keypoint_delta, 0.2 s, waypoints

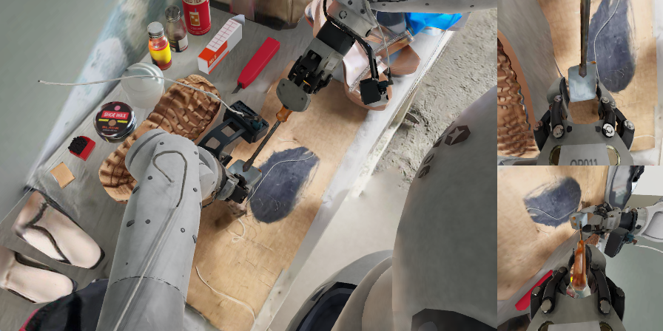R 69 757 495, -54 60 -59, -41 -80 -44, 16. L -23 847 401, 34 87 37, 74 0 -68, 53. Camera 869, 0 89 45, 100 0 0

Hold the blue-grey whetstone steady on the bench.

R502505502493487493506512507 L500500500470500527530500473
